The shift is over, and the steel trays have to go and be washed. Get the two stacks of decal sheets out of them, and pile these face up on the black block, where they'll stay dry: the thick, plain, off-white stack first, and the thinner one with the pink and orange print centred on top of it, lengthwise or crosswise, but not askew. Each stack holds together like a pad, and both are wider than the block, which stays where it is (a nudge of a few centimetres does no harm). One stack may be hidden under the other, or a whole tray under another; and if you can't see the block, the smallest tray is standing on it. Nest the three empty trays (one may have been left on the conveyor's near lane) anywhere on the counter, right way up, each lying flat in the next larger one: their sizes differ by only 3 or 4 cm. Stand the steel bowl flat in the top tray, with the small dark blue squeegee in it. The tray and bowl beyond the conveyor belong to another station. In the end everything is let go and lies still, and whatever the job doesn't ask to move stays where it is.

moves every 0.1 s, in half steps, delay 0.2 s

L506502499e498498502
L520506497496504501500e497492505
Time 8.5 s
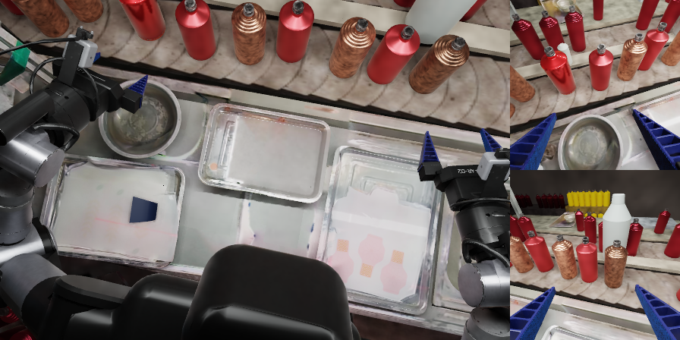C579 R595690311494526596600501506104e590702188 L437689342534556576590503457103e391692251

L541514492492508501500e492484511
L558524485488510500500e490478516
L571538475484512500500e486472516
L573550464480512503500e485464519
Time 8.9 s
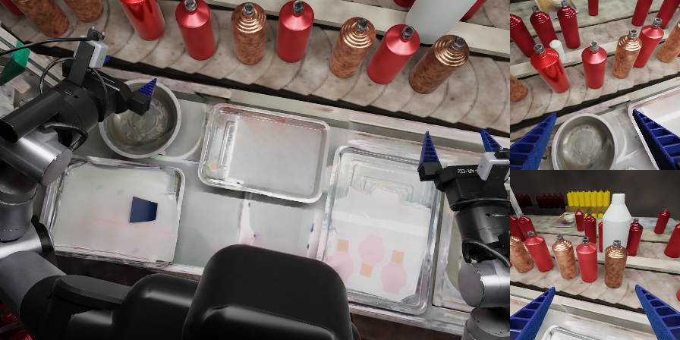C579 R595690311494526596600501506104e590702188 L445693340538561570588499453103e389688253

L571564451477512506500e483458521
L564578440471510507500e483454521
L548590428467504509500e483450521
L526596419463500512500e483446519
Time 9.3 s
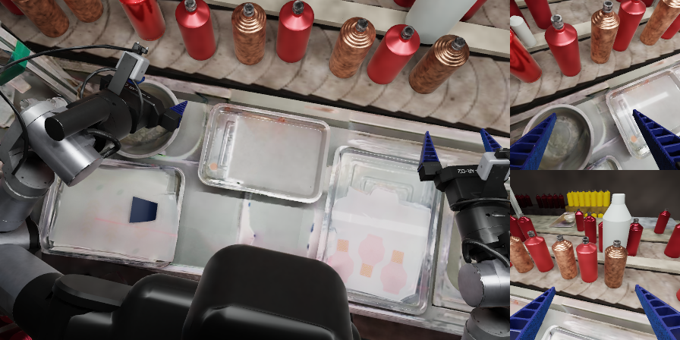C579 R595690311494526596600501506104e590702188 L459708329539574554585492449103e386679257

L506602408462496514500e484444515
L483602403460490516500e483444511
L462598399460486518500e485444506
L444588399463482520500e486446502
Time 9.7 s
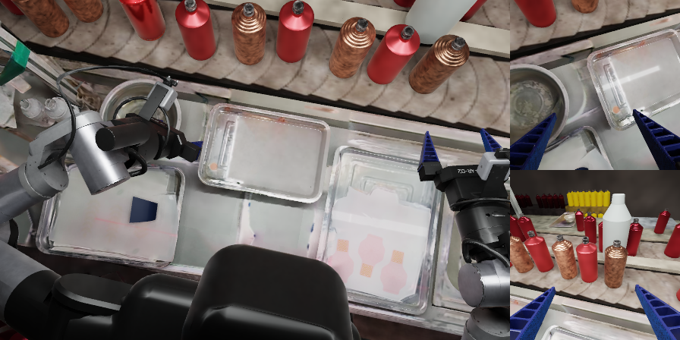C579 R595690311494526596600501506104e590702188 L459726312530589535589487455103e383670259

L434576401465478520500e488448498
L429564406469474519500e490452498
L428550414472474518500e491456495
L434536423476478518500e493462495
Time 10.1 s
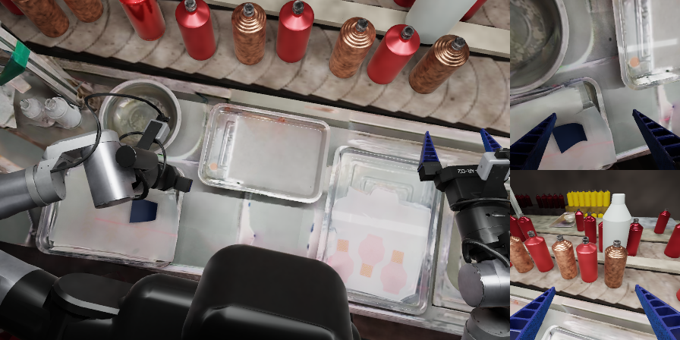C579 R595690311494526596600501506104e590702188 L446743292513598514596491475103e380659259

L444526438482480515500e495470495
L459516454487484510500e495478495
L478508473493492505500e497486496
L492504489e500496500
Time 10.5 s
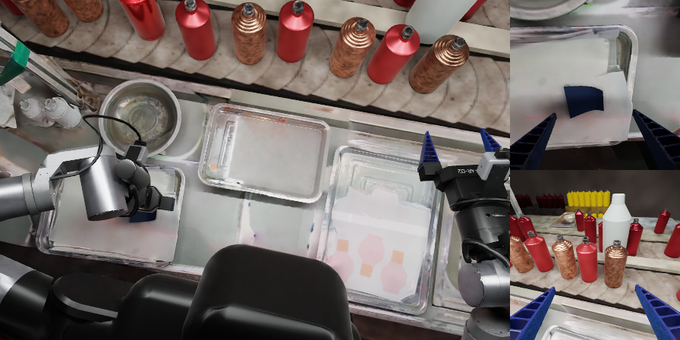C579 R595690311494526596600501506104e590702188 L434749279501600501600499490103e379653258

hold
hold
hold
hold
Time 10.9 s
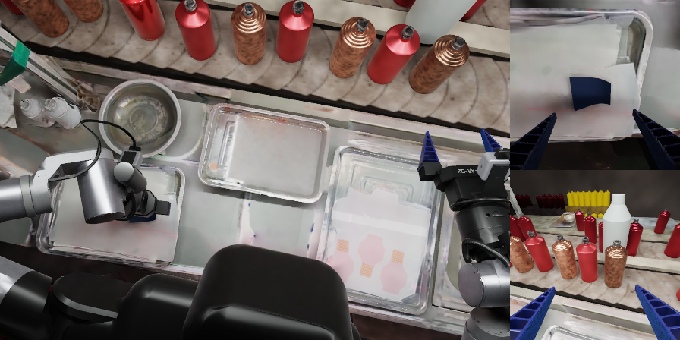C579 R595690311494526596600501506104e590702188 L433749277500600500600500491103e379652258

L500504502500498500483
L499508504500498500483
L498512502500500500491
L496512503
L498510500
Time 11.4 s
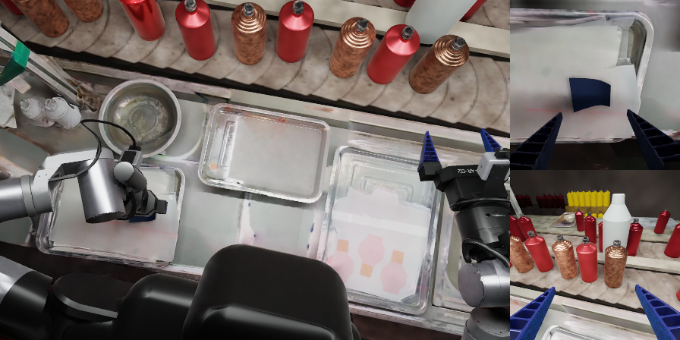C579 R595690311494526596600501506104e590702188 L433751278500600500600500491087e379652258

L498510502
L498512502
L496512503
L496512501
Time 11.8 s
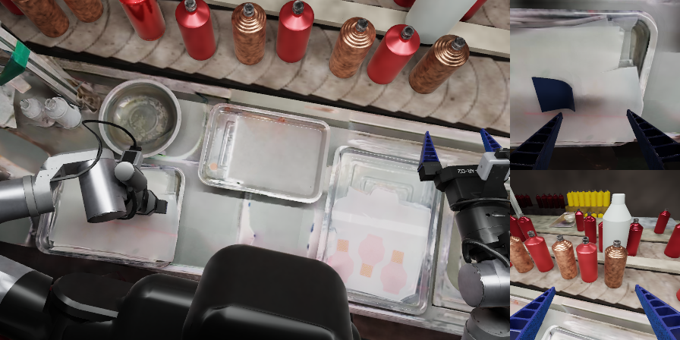C579 R595690311494526596600501506104e590702188 L432752278500600500600500491087e379654258

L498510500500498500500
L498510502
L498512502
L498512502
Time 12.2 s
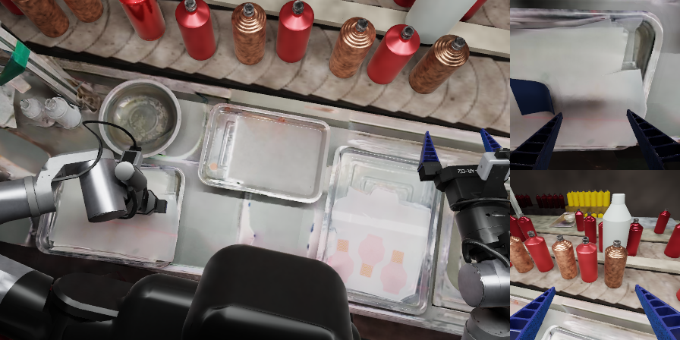C579 R595690311494526596600501506104e590702188 L432754279500600501600500492087e379655258

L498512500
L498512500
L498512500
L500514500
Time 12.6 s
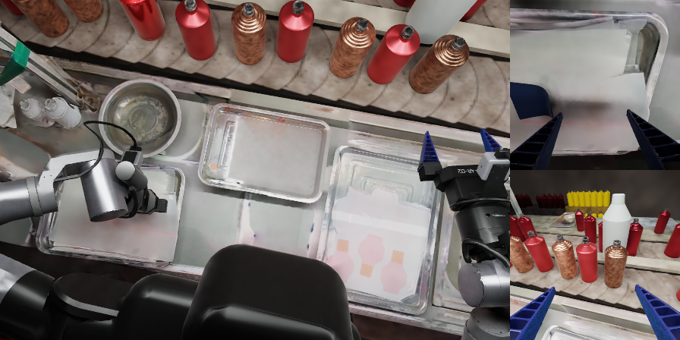C579 R595690311494526596600501506104e590702188 L432756279500600501600500492087e379656258

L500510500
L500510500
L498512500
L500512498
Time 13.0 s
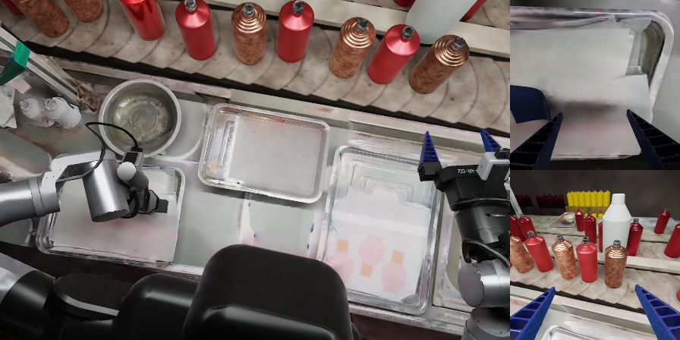C579 R595690311494526596600501506104e590702188 L432758279500600501600500492087e379658258

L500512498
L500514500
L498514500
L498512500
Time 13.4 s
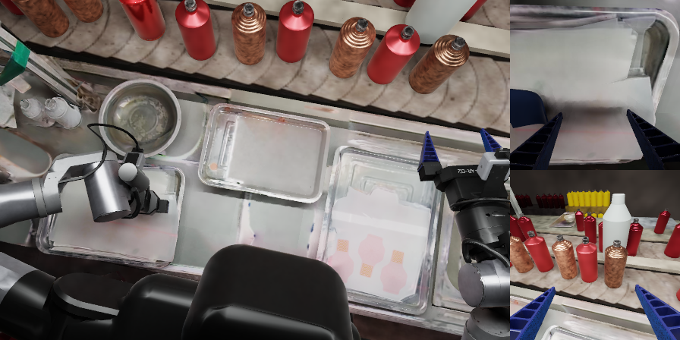C579 R595690311494526596600501506104e590702188 L432761279500600501600500492087e379660258

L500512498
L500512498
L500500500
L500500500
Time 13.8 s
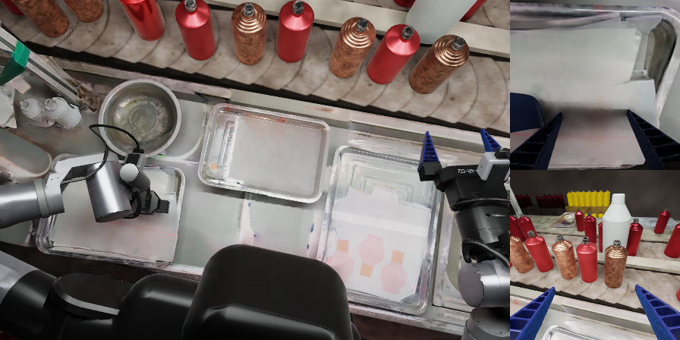C579 R595690311494526596600501506104e590702188 L431763279500600501600500492087e380661258

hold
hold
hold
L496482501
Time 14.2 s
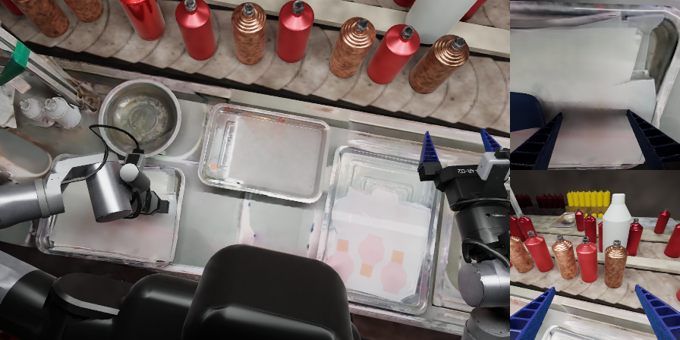C579 R595690311494526596600501506104e590702188 L431763279500600500600500492087e379659258

L492462501
L469464509502498500500
L447478512502496500500
L438488507
L449492508500496502500
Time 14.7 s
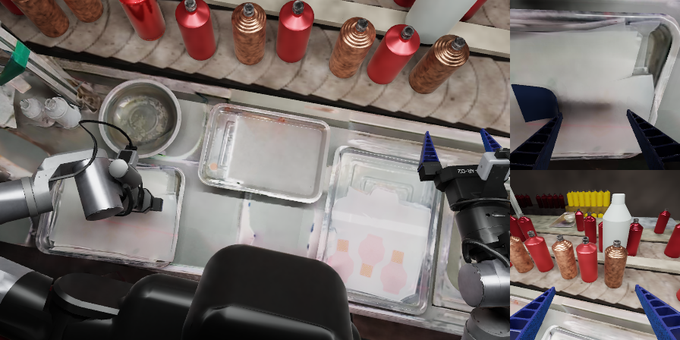C579 R595690311494526596600501506104e590702188 L425757280501600501600500493087e378652256

L458494506498494500500
L476496504
L478496503
L480496501
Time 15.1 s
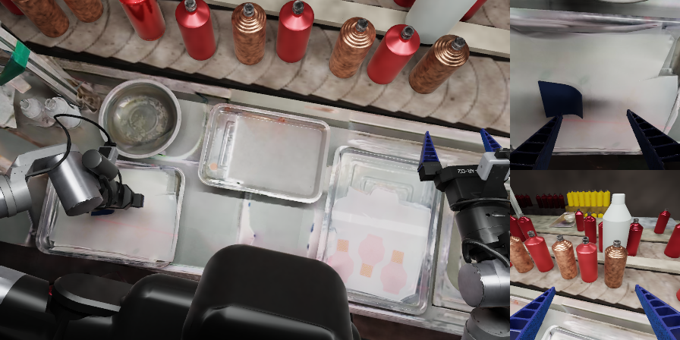C579 R595690311494526596600501506104e590702188 L417755282500600500600500496087e376644253

L476496504
L482498503
L484498500500496502500
L488498500
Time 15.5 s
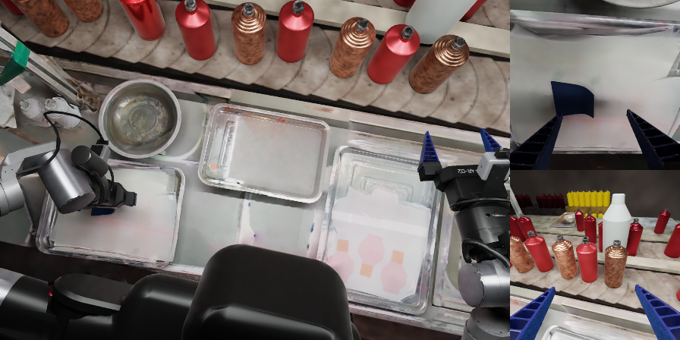C579 R595690311494526596600501506104e590702188 L413755283500600500600500496087e376642252

L488498500
L488498500
L488498500
L492500499
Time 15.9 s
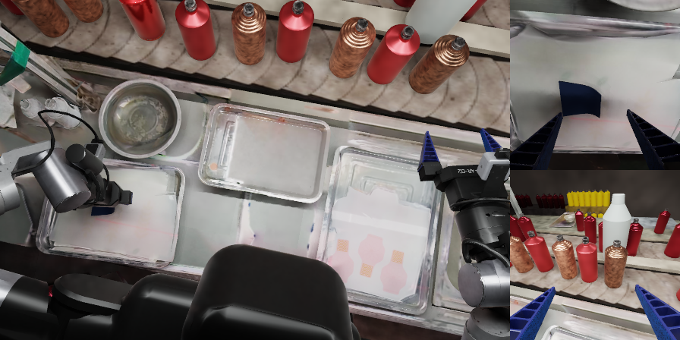C579 R595690311494526596600501506104e590702188 L411754283500600501600500497087e376640252

L496500499
hold
hold
hold
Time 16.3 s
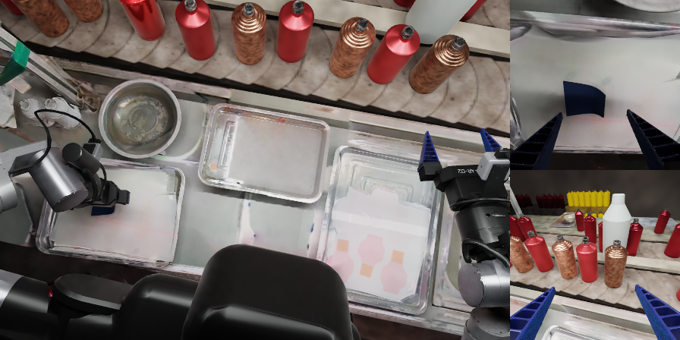C579 R595690311494526596600501506104e590702188 L410754283500600500600500498087e376639251

L496502501500502500500
L492506503500504500500
L490508503500504500500
L492508503500504498500
L492506503500504498500
L492508503500504500500
